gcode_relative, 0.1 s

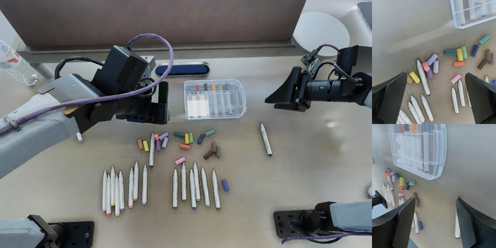R 349 -289 94, 40 65 -65, 1 -71 -70, 60. L 305 80 131, 40 -35 -85, -25 -93 26, 87. Camera 80 4 646, 35 -3 -94, -5 -100 1

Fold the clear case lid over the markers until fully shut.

T1 G91 G1 X0.0 Y0.0 Z0.0 A0.0 B0.0 C0.0 S60.1
T2 G91 G1 X0.1 Y-0.3 Z-0.5 A0.0 B0.0 C0.0 S86.7
